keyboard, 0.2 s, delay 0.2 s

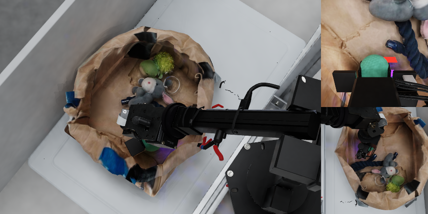R -16 758 169, -1 100 1, 88 1 48, 34. Camera 779, 0 96 29, 100 0 0

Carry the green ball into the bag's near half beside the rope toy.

> a1 r1 x6
